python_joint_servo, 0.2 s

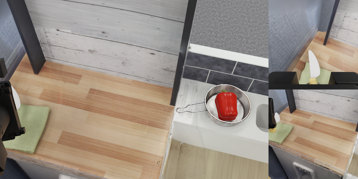R joints 36 60 20 4 8 6, 241 153 55, 73 36 -58, 44 -90 -1, 15. Camera 13 -163 601, 54 14 -83, 25 -97 0
arm.servo_j([0.629, 1.056, 0.345, 0.076, 0.132, 0.103])
arm.gripper.move(0.015)

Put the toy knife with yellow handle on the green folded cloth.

arm.servo_j([0.647, 1.042, 0.325, 0.086, 0.239, 0.200])
arm.gripper.move(0.000)
